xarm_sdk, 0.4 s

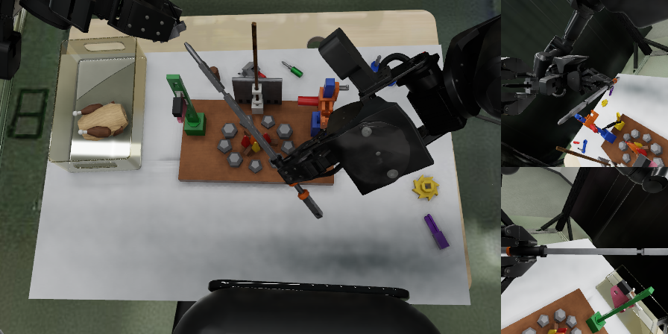R 312 -11 220, -29 80 -53, 73 -17 -66, 12. L 427 132 412, -17 -87 -45, 82 13 -56, 19. Camera 137 8 821, 29 6 -96, 1 -100 -6
right.set_servo_cartesian([312.2, -10.7, 220.0, -128.7, -32.6, 43.2])
right.set_gripper_position(102)
left.set_servo_cartesian([426.5, 131.6, 411.9, -129.2, 44.1, 139.4])
left.set_gripper_position(157)

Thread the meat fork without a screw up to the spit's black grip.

right.set_servo_cartesian([332.4, -16.6, 302.8, -115.3, -44.1, 45.5])
right.set_gripper_position(0)
left.set_servo_cartesian([461.1, 122.9, 482.5, -113.3, 45.3, 159.6])
left.set_gripper_position(0)
